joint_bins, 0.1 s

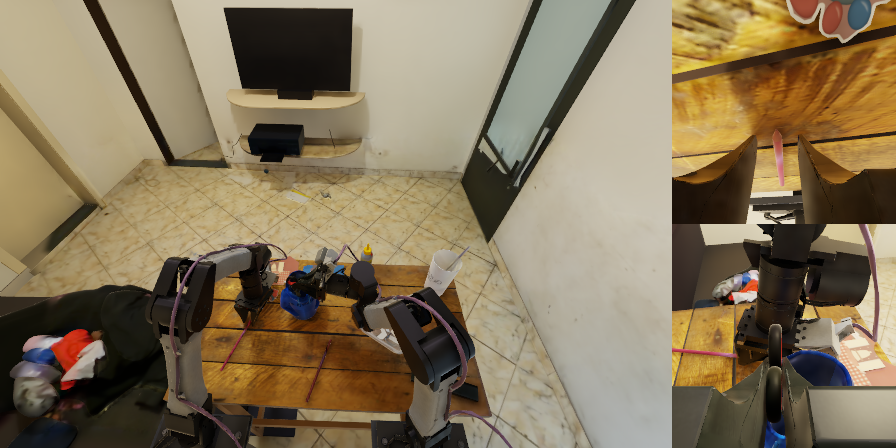R joints 27 105 43 68 -52 6, 324 60 180, 18 98 6, 98 -18 -1, 8. L joints -9 119 78 -59 -1 9, 293 223 12, -16 6 -98, -31 -95 0, 31. Camera -88 -64 832, 70 2 -71, 3 -100 0

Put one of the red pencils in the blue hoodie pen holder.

128 130 127 130 128 128 0 127 128 128 128 128 127 87
